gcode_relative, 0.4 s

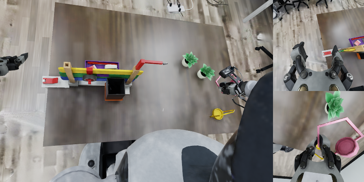R 339 -482 169, 31 5 -95, 46 -88 10, 6. L 435 489 269, 81 -16 -56, -19 -98 0, 86. Camera 141 208 875, 24 -26 -94, -6 -96 26

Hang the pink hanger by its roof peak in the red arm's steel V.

T1 G91 G1 X-0.4 Y29.6 Z26.4 A12.9 B1.5 C-10.4 S0.0
T2 G91 G1 X0.0 Y0.0 Z0.0 A0.0 B0.0 C0.0 S85.6
